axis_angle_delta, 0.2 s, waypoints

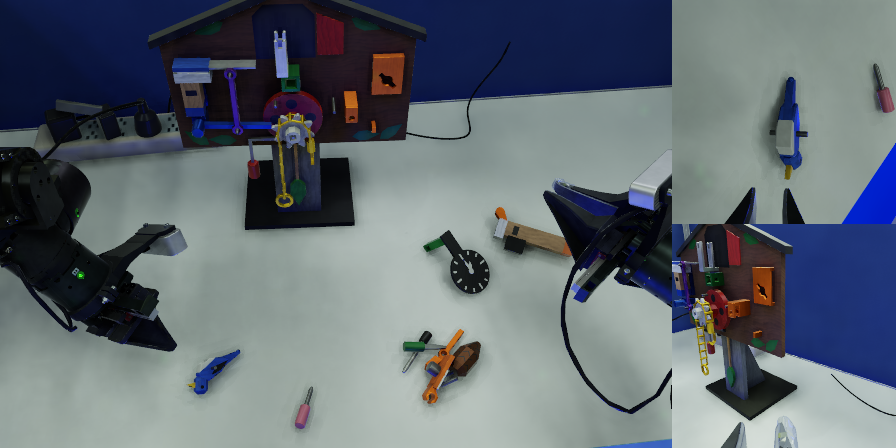R 370 -240 187, 77 63 8, 63 -77 0, 14. L 318 175 58, -13 -55 -82, -56 -65 52, 13. Camera -43 22 618, 68 -6 -73, -9 -100 0

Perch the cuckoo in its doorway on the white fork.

right rotation: -0.05 -0.99 -0.15 0.1; gripper: 1.3
left position: -1.3 -0.3 0.7; rotation: -0.70 0.70 -0.18 5.2; gripper: 1.2
